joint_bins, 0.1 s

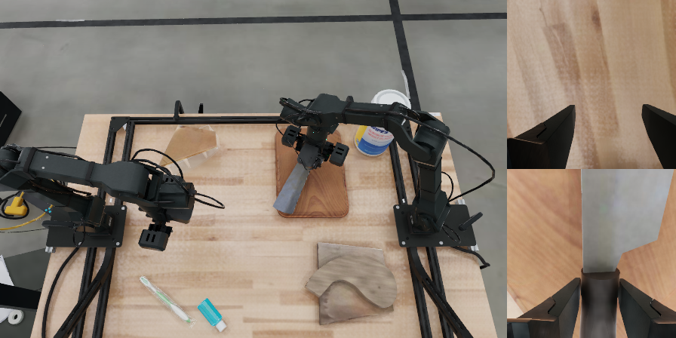R joints -33 114 82 -59 -1 -98, 203 -163 67, -1 -4 -100, 44 90 -4, 26. L joints -4 75 56 -64 1 6, -22 228 139, -3 -12 -99, -98 19 1, 47. Camera -298 1 1024, 43 2 -90, 0 -100 -2

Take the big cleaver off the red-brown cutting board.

135 128 130 127 128 149 0 128 128 128 128 128 128 153
